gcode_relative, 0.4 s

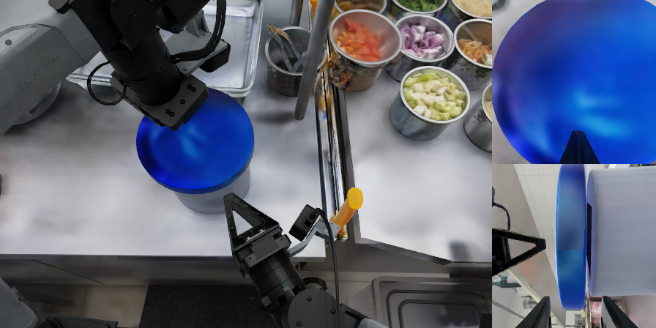R 203 -3 166, 80 59 3, 1 3 -100, 34. L 305 86 225, 12 -8 -99, -53 -85 1, 0. Camera 44 -37 667, 41 4 -91, 11 -99 0

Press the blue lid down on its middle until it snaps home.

T1 G91 G1 X1.0 Y0.2 Z0.6 A0.0 B0.0 C0.0 S33.7
T2 G91 G1 X4.1 Y-13.4 Z-24.6 A0.2 B0.7 C-1.9 S0.0
